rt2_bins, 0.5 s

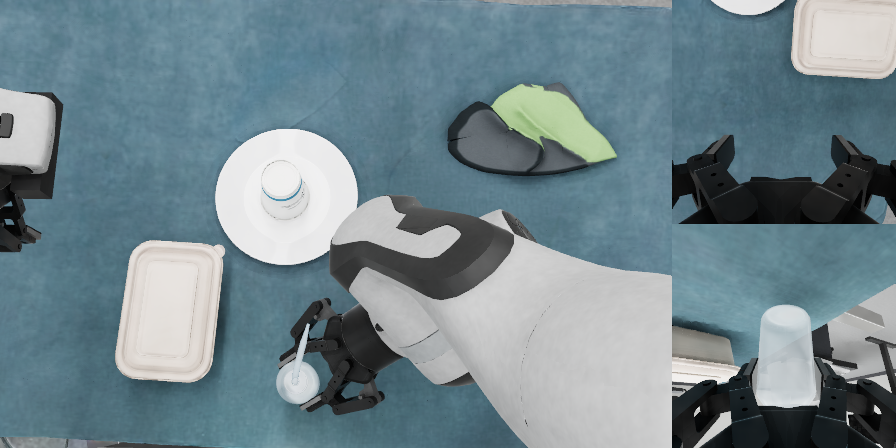R 168 17 87, -40 67 -63, -86 -51 0, 46. L 357 307 218, 0 1 -100, -100 -1 0, 85. Camera 152 -24 889, 25 0 -97, 2 -100 0

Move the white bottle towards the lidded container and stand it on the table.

0 123 139 118 128 128 128 236 128 128 128 128 128 128 0
